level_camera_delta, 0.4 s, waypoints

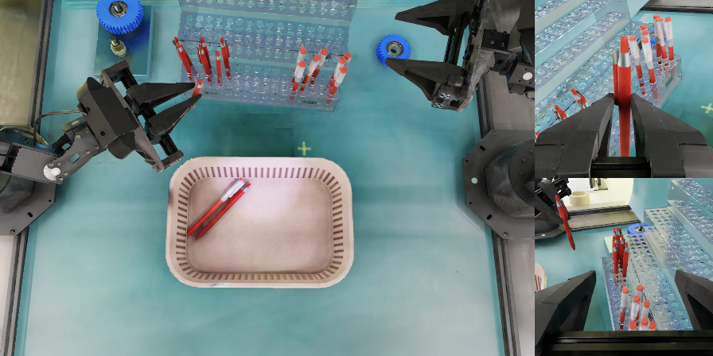R 188 524 305, -95 12 27, 27 0 96, 63. L -97 584 252, 80 21 56, 52 24 -82, 12. Camera 793, 2 98 21, 100 -2 0

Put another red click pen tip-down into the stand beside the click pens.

R500500500500500500501 L500509557495438468488
